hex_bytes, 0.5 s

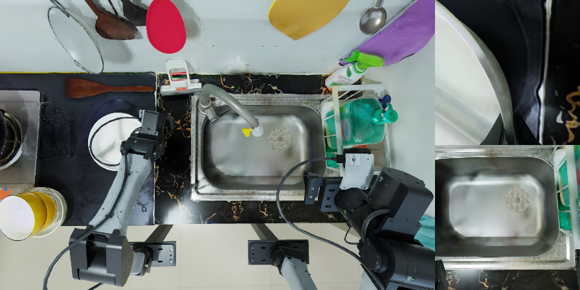R 268 556 -23, -2 88 47, 100 2 1, 98. L -223 820 80, -32 93 19, 95 33 0, 7. Camera 873, 2 100 8, 100 -2 0

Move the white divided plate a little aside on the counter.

80080080080080080000099F7AA8B880180C7FEFFF
